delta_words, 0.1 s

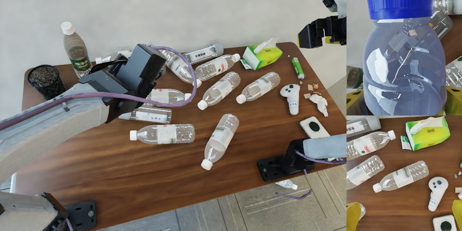R 446 368 453, -13 88 46, 97 1 24, 94. L -58 475 378, -9 60 80, 80 52 -30, 67. Camera 671, 10 88 46, 99 -12 0

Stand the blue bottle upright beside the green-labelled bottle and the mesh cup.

R right 0 L left 33 up 14 away 29 tipaway 12 ccw 8 tipright 8 close 40
